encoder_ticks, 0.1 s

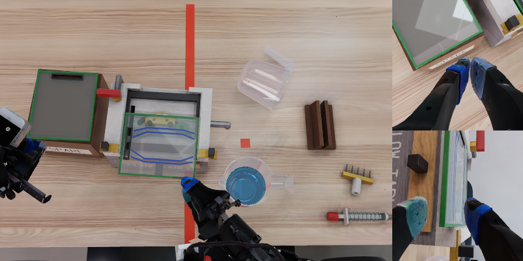R joints -5 37 -70 87 -69 -34 -21, 183 5 121, 73 66 -16, 21 0 98, 31. L joints -9 -105 56 119 -72 -5 -1, 229 233 209, 56 -36 -74, -55 -83 -1, 3. Camera 44 -13 896, 29 0 -96, -1 -100 0
1991,2465,1252,3035,1257,1661,1813,31,1944,858,2681,3405,1230,1994,2031,3

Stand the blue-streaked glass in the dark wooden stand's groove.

1987,2413,1280,2986,1251,1651,1833,30,1944,858,2681,3405,1230,1994,2031,3
